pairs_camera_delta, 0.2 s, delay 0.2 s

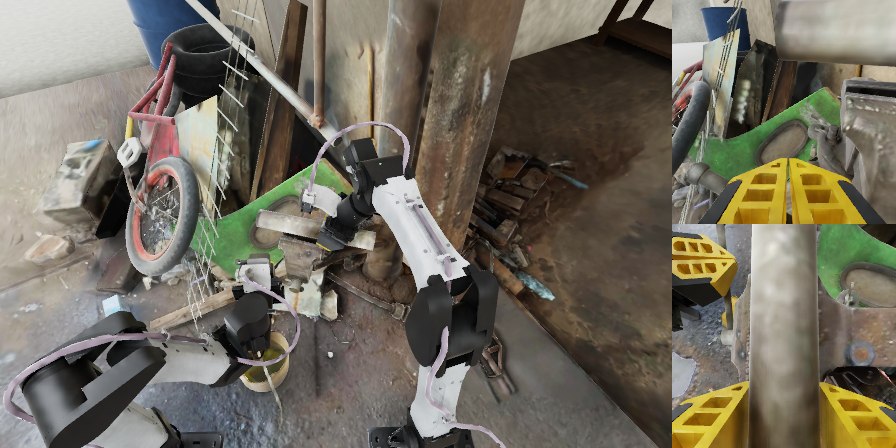R -24 18 731, -55 42 72, 23 -76 61, 39. L -166 88 758, -7 -73 68, 100 -4 7, 0. Camera 1204, 1 -63 -77

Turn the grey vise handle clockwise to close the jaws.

R: position x=-1 y=+14 z=+11 rotation rx=-1.5 ry=+1.6 rz=-1.7 grip=-39 | L: position x=-7 y=+49 z=+50 rotation rx=-8.2 ry=+0.4 rz=-0.8
